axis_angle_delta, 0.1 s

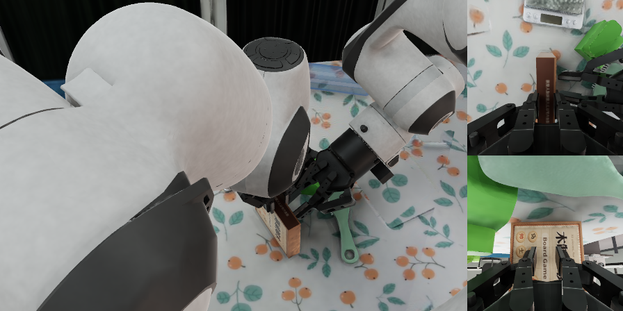R 372 -119 62, -34 77 -54, -92 -40 1, 26. L 353 -80 112, 4 -8 -100, 39 -92 9, 17. Camera -120 40 858, 61 -6 -79, -11 -99 0

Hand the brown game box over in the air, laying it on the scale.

right position: 0.1 -0.2 0.4; rotation: 0.50 -0.87 0.01 2.6; gripper: 5.9
left position: -0.1 0.1 0.9; rotation: -0.67 0.53 0.52 0.3; gripper: 0.0
